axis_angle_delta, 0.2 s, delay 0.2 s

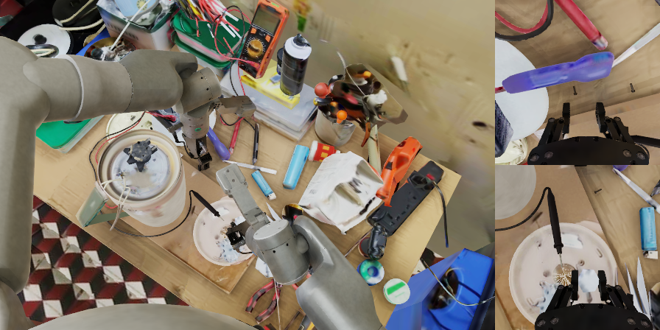R 345 169 52, 23 46 -86, 89 -45 0, 24. L 425 342 25, -8 3 -100, -40 -92 1, 32. Camera 126 11 937, 35 23 -91, 55 -84 0

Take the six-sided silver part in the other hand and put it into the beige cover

right position: -0.7 -0.6 0.2; rotation: -0.61 -0.65 0.44 0.2; gripper: 1.8
left position: 1.3 0.0 0.3; rotation: 0.25 -0.38 0.89 6.6; gripper: 1.2
